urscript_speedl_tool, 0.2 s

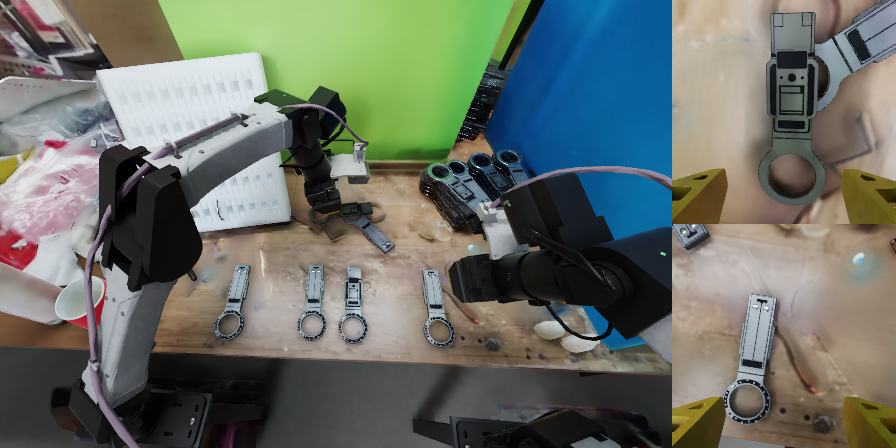R 224 439 178, -4 93 37, 99 -1 13, 59. L -22 504 404, 26 96 11, 12 8 -99, 60. Camera 587, -2 84 54, 100 2 0

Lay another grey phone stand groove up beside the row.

speedl(in_tool([0.000, 0.000, 0.000, 0.00, -0.01, -0.01]), a=5) # right
rq_move(93) # right
speedl(in_tool([0.001, 0.000, 0.002, 0.00, 0.00, 0.00]), a=5) # left
rq_move(92) # left
